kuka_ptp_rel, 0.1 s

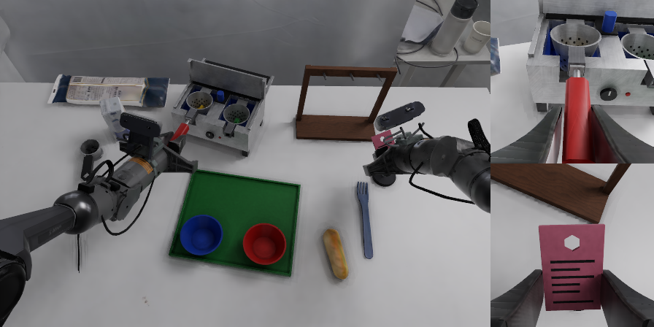R joints 11 104 -65 13 22 -36, 457 -308 107, 59 7 -80, 31 -94 15, 42. L joints -18 110 -58 8 -24 -9, 492 127 105, 84 -32 -43, -35 -94 2, 19. Camera 39 -18 722, 54 0 -84, 0 -100 0

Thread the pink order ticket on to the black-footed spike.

R: PTP_REL {A1 -1.92, A2 1.96, A3 -3.92, A4 -0.03, A5 6.22, A6 -2.81}
R: GRIP(35.5)
L: PTP_REL {A1 0.00, A2 -1.00, A3 -2.58, A4 6.01, A5 3.89, A6 -6.04}
L: GRIP(0.0)
